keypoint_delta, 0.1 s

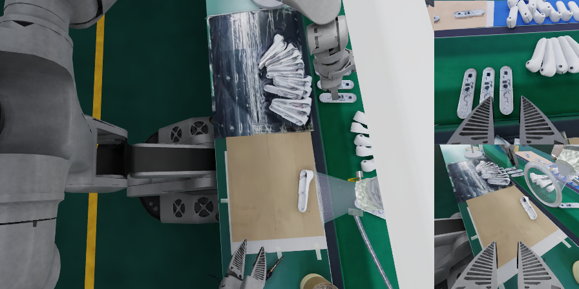R 98 704 -147, 32 75 58, 90 -4 -44, 42. L 416 787 362, 47 88 0, -1 1 -100, 54. Base. Camera 845, 0 98 20, 100 0 0

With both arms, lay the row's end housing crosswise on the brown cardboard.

R513502526478506496491504506 L483479494501496482510498503 B500500500
